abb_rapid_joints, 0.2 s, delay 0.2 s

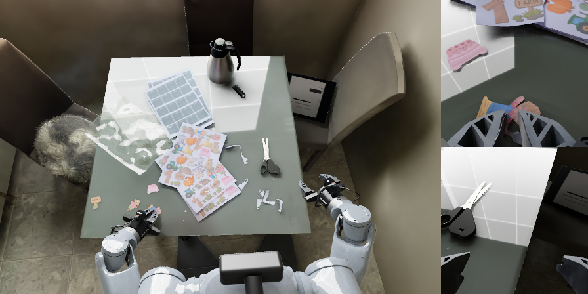R joints -117 -79 124 -133 -2 50 49, 358 -300 93, 77 23 -59, 27 -96 -3, 79. L joints 129 -74 -125 -124 5 32 -58, 291 315 11, 64 -32 -70, -46 -89 -1, 9. Camera 48 52 1146, 41 -1 -91, -5 -100 -1
T_ROB_R: MoveAbsJ [-117.4,-79.2,123.8,-133.3,-1.7,49.7,48.8], vmax, fine, tool0;
T_ROB_R: g_MoveTo 78.8;
T_ROB_L: MoveAbsJ [128.7,-74.5,-125.0,-123.6,4.6,31.8,-57.9], vmax, fine, tool0;
T_ROB_L: g_MoveTo 9.1;

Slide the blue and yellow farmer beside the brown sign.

T_ROB_L: MoveAbsJ [129.7,-72.8,-129.6,-119.5,2.4,28.6,-60.8], vmax, fine, tool0;
T_ROB_L: g_MoveTo 8.7;
